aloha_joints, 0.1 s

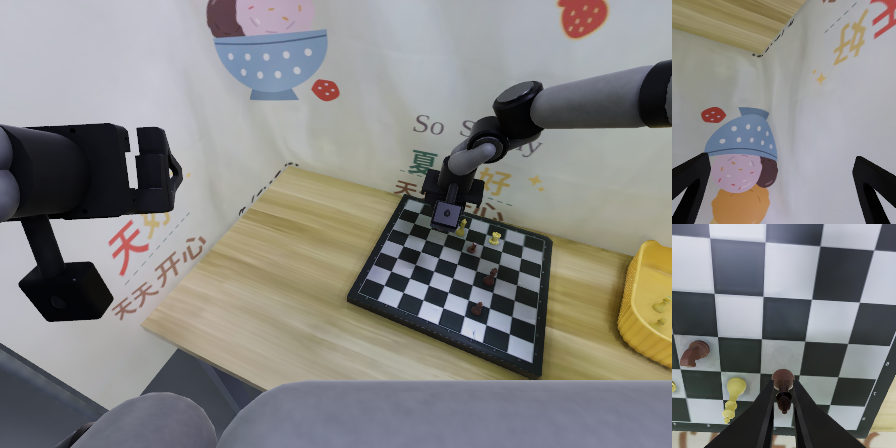R joints 50 164 62 -95 20 -34 -53, 527 -151 80, 0 0 -100, 37 93 0, 12. L joints 52 70 126 -141 6 -67 -68, 322 263 343, 78 0 -62, -4 100 -4, 89. Torso joints 560. Base. Camera 61 60 542, 70 0 -71, 0 -100 0
[0.915, 1.225, 2.207, -2.462, 0.099, -1.162, -1.190, 0.99, 0.868, 2.859, 1.073, -1.657, 0.357, -0.596, -0.923, 0.13, 0.560, 0.000, 0.000, 0.000]

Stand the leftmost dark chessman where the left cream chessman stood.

[0.915, 1.225, 2.207, -2.462, 0.099, -1.162, -1.190, 0.99, 0.901, 2.883, 1.068, -1.624, 0.347, -0.599, -0.906, 0.00, 0.560, 0.000, 0.000, 0.000]
